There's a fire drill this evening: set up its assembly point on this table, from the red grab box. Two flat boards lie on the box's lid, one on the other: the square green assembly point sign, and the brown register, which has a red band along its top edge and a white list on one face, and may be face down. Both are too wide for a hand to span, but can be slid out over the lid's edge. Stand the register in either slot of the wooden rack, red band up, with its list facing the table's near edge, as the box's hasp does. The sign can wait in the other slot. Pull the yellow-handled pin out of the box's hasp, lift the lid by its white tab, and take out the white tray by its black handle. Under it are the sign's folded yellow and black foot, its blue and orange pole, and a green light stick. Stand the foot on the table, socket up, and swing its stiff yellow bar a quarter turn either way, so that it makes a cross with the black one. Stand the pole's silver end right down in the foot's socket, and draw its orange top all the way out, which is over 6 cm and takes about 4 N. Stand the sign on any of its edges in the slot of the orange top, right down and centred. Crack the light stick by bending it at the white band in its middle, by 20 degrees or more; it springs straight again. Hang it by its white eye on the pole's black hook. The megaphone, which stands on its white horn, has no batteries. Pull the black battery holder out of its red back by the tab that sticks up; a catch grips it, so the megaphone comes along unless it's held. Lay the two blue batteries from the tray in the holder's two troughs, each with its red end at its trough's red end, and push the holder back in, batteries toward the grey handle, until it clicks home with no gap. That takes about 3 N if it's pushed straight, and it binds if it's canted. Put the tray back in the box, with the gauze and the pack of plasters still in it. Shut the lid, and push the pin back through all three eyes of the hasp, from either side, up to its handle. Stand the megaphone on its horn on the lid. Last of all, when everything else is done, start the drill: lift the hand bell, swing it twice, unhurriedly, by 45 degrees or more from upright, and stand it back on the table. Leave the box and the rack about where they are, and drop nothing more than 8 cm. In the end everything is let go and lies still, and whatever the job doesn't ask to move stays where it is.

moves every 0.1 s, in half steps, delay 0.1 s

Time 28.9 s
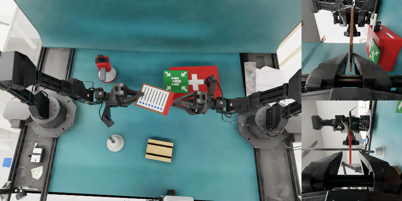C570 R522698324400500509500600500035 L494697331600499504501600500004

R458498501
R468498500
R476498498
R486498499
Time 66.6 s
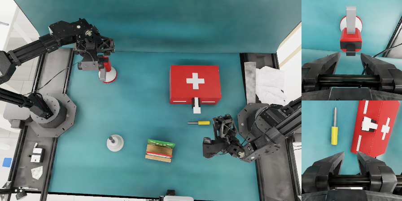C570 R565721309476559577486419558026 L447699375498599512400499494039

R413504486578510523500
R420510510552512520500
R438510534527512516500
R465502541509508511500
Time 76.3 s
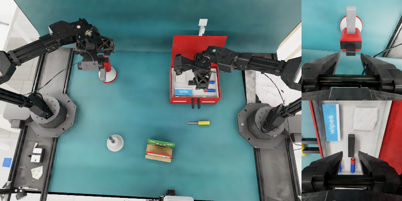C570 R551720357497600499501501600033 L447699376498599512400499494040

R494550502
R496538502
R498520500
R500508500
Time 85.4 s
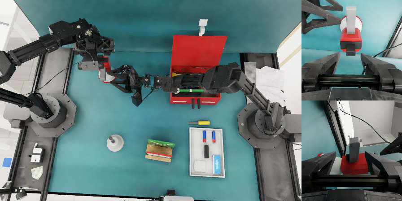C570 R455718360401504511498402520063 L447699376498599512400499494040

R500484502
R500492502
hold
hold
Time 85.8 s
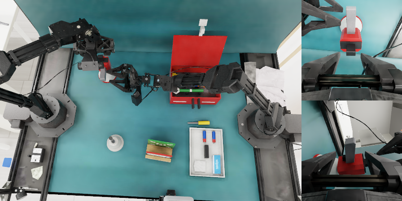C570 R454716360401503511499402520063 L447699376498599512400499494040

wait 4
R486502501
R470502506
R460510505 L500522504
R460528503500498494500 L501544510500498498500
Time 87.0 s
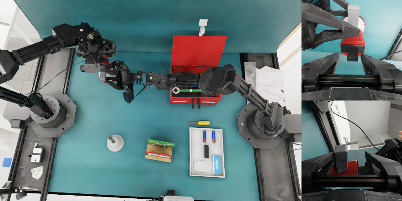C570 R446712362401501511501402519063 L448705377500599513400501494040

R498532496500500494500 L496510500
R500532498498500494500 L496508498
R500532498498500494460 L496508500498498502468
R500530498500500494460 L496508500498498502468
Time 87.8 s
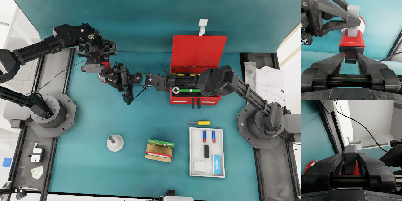C570 R446716361401504511498402519024 L448706377500599512400501493021

R500500500500500500486 L498504500
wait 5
L500476502502500500490
L502452502504500498490
L502430502
R502502506 L506412506504500498490
R505510508 L507404508506500496490
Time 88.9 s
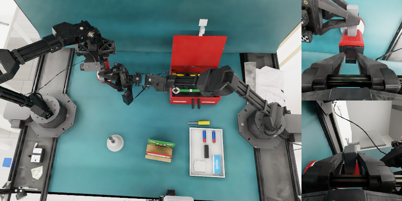C570 R445715361401503510499402519024 L447700377498599511400498492021

R504508504 L508412505506502494490
R504506504 L504434502506502496490
R502504502 L502452500
L502468500
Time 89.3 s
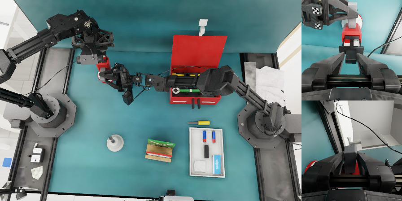C570 R445716361401504511498402519024 L447691377498599511400498492021

L506474502
R500496502 L506478502
R500496502 L506478504504502496490
R500496502 L506480502
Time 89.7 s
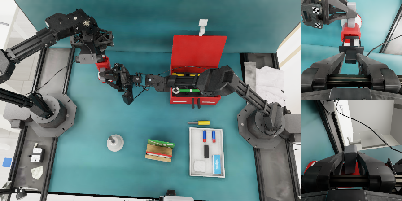C570 R445716361401504511498402519024 L447690377497599511400498492021

R500496502 L506480504504502496490
R500496502 L504486502
L504490502
L502494500
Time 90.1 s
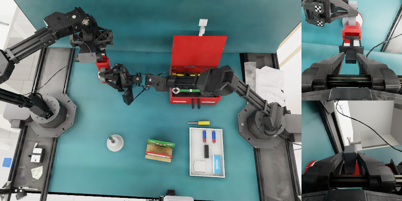C570 R445716361401504511498402519024 L447688377499599512400500493021

hold
hold
R500500496
R498498494
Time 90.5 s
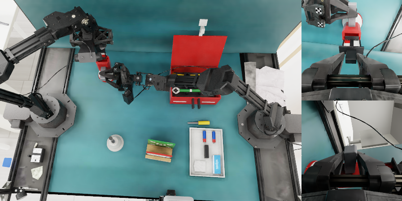C570 R446716362401504511498402519024 L447688377499599512400500493021

R498498494
R500500494
R500500494500498500540
R500498496500498502540 L500502498
R520492499498500502530 L505488492509498489490
R542488503498502502510 L511476485518496477490
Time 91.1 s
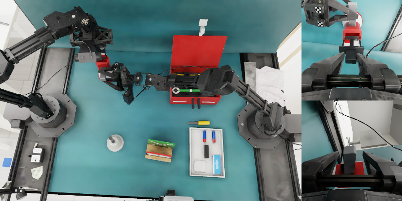C570 R446717361401504510498402520062 L448687377501599514400502492021

R558478502500504500466 L524478466525488456490
R564474503500504498465 L535488451526480440490
R593476477498508476479 L542502445521478428490
R619476451497512456500 L544512443513478425490
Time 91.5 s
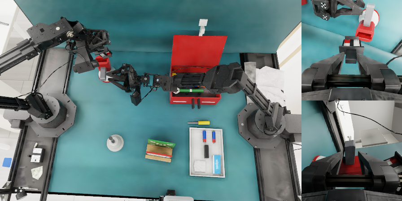C570 R458715359401509512493402521029 L453682370531589532409537485021

R633478430496512448500 L548520442501480424490
R638490416494508446500 L550528438493482422490
R642506414494504446500 L550534436481484423490
R645516422494504446500 L551538434475488426490
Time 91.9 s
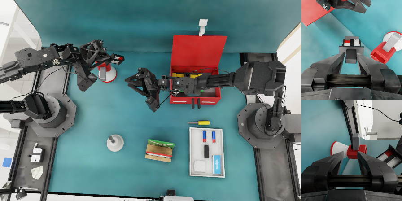C570 R482710347410539517466409525029 L461684360566566537440575473021

R645522424496500448500 L551550434461488433490
R643526422496496448500 L553558430455494437490
R645530420494494450500 L551562426446498442490
R647536419492492450500 L549562426440500446490
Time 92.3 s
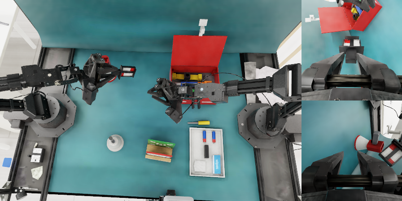C570 R507711333424563515441423527029 L470690348587542528477583448021

R647540419490488451500 L549566426433502455490
R647544419488486449500 L549568424429506459490
R645548420486484449500 L545574425425506467490
R647552419486480447500 L543578425426508471490
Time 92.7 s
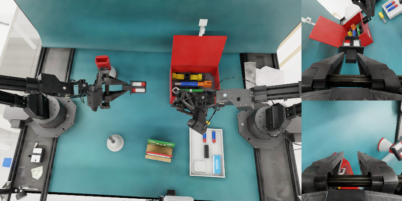C570 R535714318445583504420446525029 L481702334597523511497551414021

R649554419486476445500 L547582425424510475490
R649556421484476441500 L549588426422512477490
R649562421483472435500 L546600439435508487490
R649564421483468431500 L539608453449506494490
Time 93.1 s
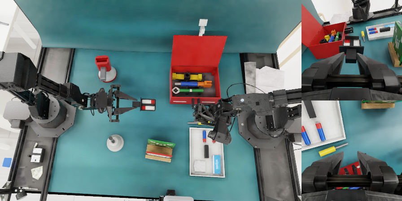C570 R556719306469595491406471518029 L489716323599514499497513401021

R612576442488474443500 L532586474472504498490
R573584461493480454500 L527560488488502499490
R543576481496488468500 L520528497
R530560492499494480500 L514510497498500496490
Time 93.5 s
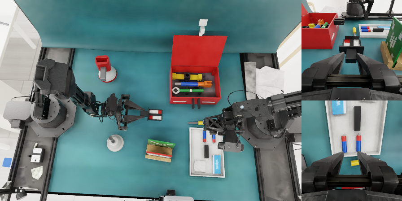C570 R569729298493598483400495507029 L496728320599513496496501400021

R520540497499496486500 L504502498
R518528499501496488500
R520522499501496488500 L494502496
R518520499501496488500 L494502496
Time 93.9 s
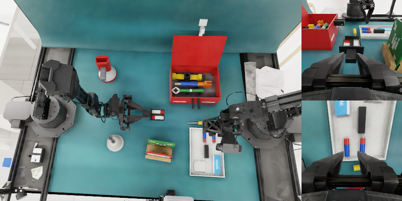C570 R569732298494598483400495507029 L497728320599511497496501400021

R520520499501496488500 L494502498
R518520501501496488500 L494504498
R514514499499496492500 L494502500
R510508499 L494502498
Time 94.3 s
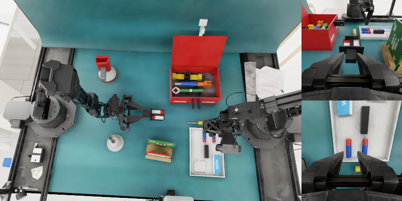C570 R570734298498599483400499506029 L497727320599511496496500400021

R506504500 L496502500
L496502500
hold
hold
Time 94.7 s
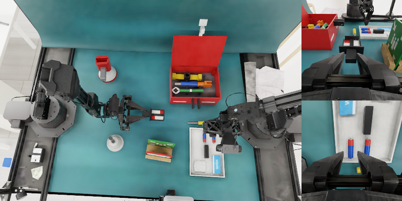C570 R571734297499599483400500505029 L497728320599511496496500400021

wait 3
R500526500
R498550500
R498550500
R498538500
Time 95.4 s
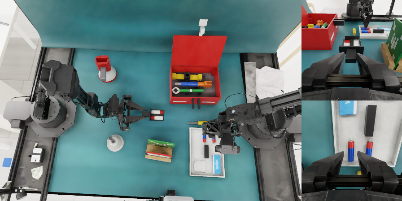C570 R571740297500599483400500505029 L497728320599511496496500400021

R498520500
R500508500
hold
hold
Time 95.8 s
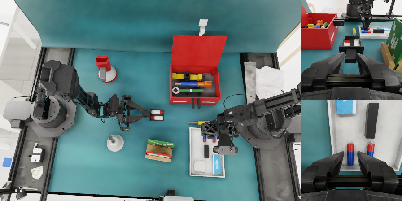C570 R571743297500599483400500505029 L497728320599511496496500400021

R500500500500500502471
R502502500500500500471
R500500500500500500485
R500500500500500500489
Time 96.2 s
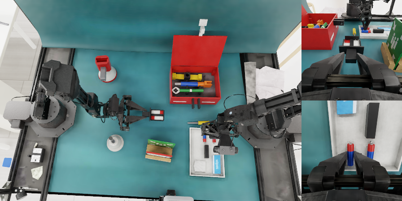C570 R571743297499599483400500505012 L497728320599511496496500400021

R500500500500500500489
R500500500500500500489
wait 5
R494462500500500504490
R488426501
R451410514502526506490
R418414526504554504490
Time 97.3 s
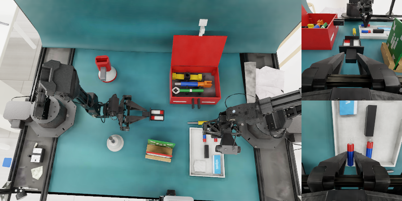C570 R570734298499599483400500509012 L497728320599511496496500400021

R384432536505574508490
R368446539503580510490
R361456542501582512490
R359456542499584514490
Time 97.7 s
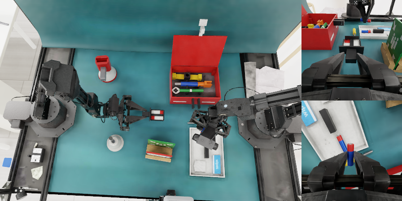C570 R550726303490599488417498555012 L497728320599511496496500400021

R357454544497584518490
R357454544495584520490
R355450542492582523490
R355448542490580525490
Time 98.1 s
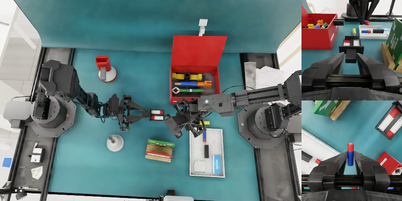C570 R528721309478598495457495590012 L497728320599511496496500400021

R356450540488578527490
R359454542486578529490
R412484530491552521490
R461512521497524514490
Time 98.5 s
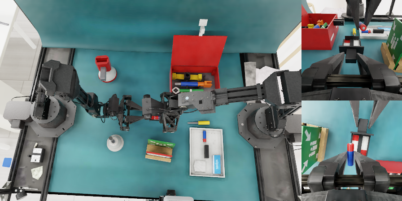C570 R508718315468595500502500600012 L497728320599511496496500400021

R487514511501508510490
R495510508500504506490
R495496508500502506490
R492488507500502506490
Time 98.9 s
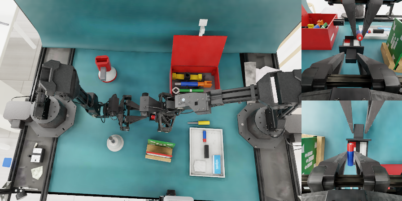C570 R507723315466594501504500600012 L497728320599511496496500400021

R492486507500502506490
R492484507500502506490
R493484509500502506490
R492486507500502506490
R492486507
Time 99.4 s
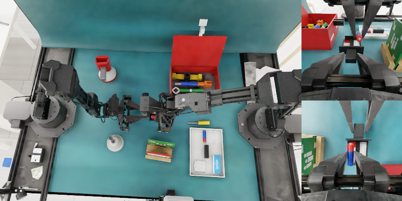C570 R507723316465594501505500600012 L497728320599511496496500400021

R494486504
R496488502
R496486500
R498492500
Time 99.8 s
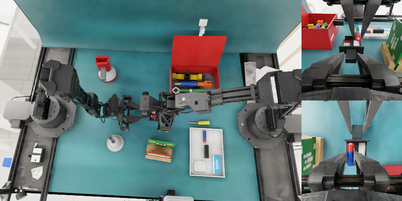C570 R506722316464593501505500600012 L497728320599511496496500400021

R498494500
R498496500
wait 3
R502508500
R504514500
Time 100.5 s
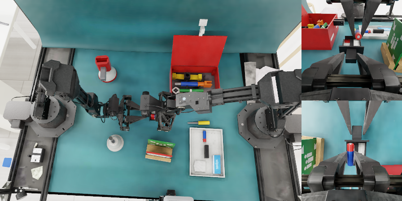C570 R506721316463593502505500600012 L497728320599511496496500400021

R510524501
R512530501
R512530501
R510526501
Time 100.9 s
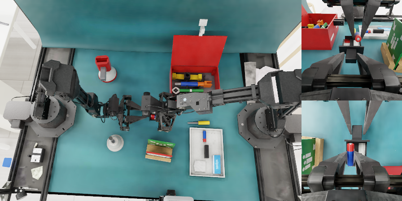C570 R507723316462592502505500600012 L497728320599511496496500400021

R510524501
R508520499
R508518499
R508520501
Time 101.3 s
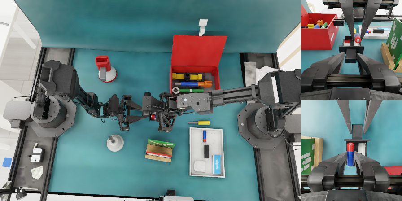C570 R507724316462592502505500600012 L497728320599511496496500400021

R506518502
R506516500
R504510502
R502506500
R504506500
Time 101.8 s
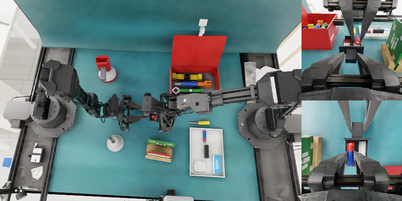C570 R508725316463593502505500600012 L497728320599511496496500400021

R502504500
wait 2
R502502500500500500514
R502502500500500500512
R502502500500500498508
hold
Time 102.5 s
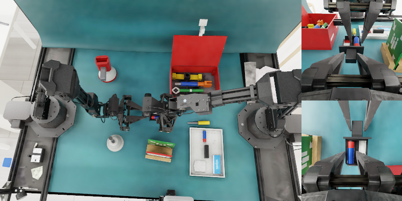C570 R508726316464593502505500600023 L497728320599511496496500400021

R498496500
R496494500
R490454501500500506500
R486414499501502508500
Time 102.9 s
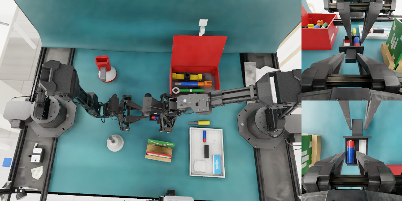C570 R509726316465594501505500600023 L497728320599511496496500400021

R509386491493518513505
R537378481485534515505
R562406474479552512500
R582444466474560502500
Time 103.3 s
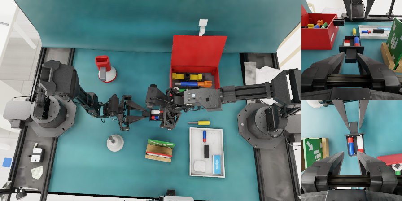C570 R513708315459591502527509596027 L497728320599511496496500400021

R590474462474564496500
R590488462474566494500
R592502463475566492500
R592512463477566490500
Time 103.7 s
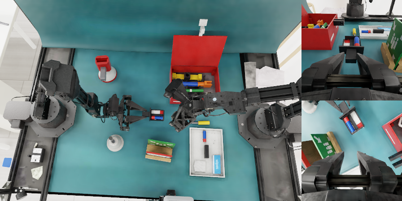C570 R529705309464593504567523571027 L497728320599511496496500400021

R594522465479566487500
R596530465481566485500
R600544465487566483500
R600554465492566478500
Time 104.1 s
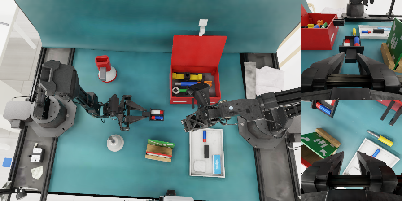C570 R545709303473596506593524529027 L497728320599511496496500400021

R596586467504560468500
R592610473511556457500
R563610484511532463500
R534598494510510475500
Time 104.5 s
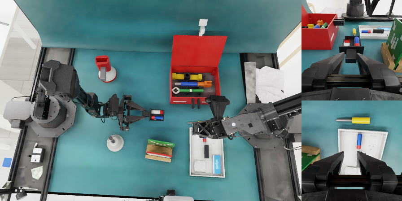C570 R559724298495599514600506494027 L497728320599511496496500400021

R514572501507500487500
R510550503503498492500
R510528501502496494500
R512516501504496496500
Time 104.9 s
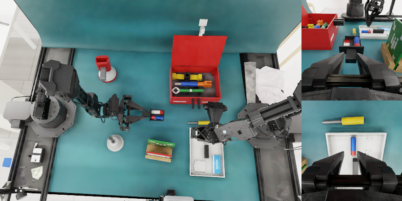C570 R559733298499599515600503493027 L497728320599511496496500400021

R512510501504496496500
R512510503504498496500
R512510501502498494500
R512510501502498494500
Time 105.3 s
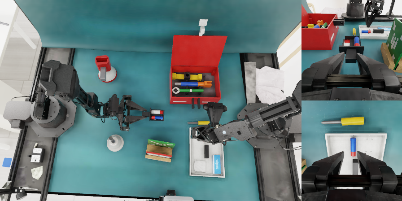C570 R559733298499599516600502493027 L497728320599511496496500400021

R508506501
R506504500
R504502500
hold
